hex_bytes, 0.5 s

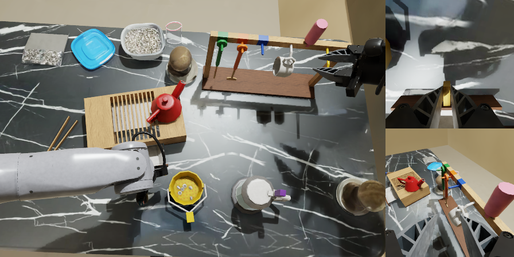R 314 562 336, -70 57 43, 52 0 85, 32. L -107 832 121, -1 100 8, -98 0 -18, 10. Camera 854, 4 95 30, 100 -4 0

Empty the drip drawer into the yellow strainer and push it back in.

8008008008008008009C97357F480C8017FB7F7FFF
